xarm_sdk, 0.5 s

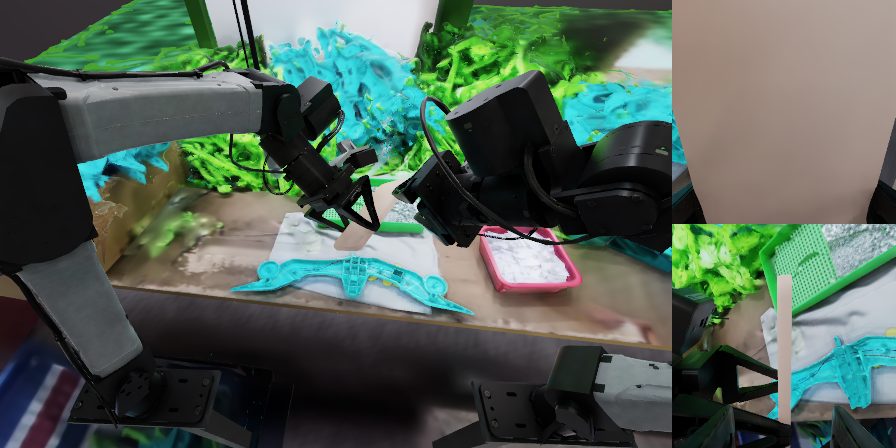R 214 -89 237, 60 42 -68, -30 -67 -68, 48. L 226 -15 172, -31 -65 -69, -48 -52 71, 78. Camera -96 2 553, 64 3 -76, 4 -100 -1
right.set_servo_cartesian([213.6, -88.8, 236.9, -135.0, -16.2, -39.7])
right.set_gripper_position(419)
left.set_servo_cartesian([225.9, -15.1, 171.6, 134.4, -9.0, -33.8])
left.set_gripper_position(675)

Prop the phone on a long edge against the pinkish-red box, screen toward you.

right.set_servo_cartesian([223.4, -77.9, 221.6, -135.1, -16.1, -39.6])
right.set_gripper_position(417)
left.set_servo_cartesian([225.9, -15.1, 172.4, 134.6, -9.2, -34.0])
left.set_gripper_position(572)
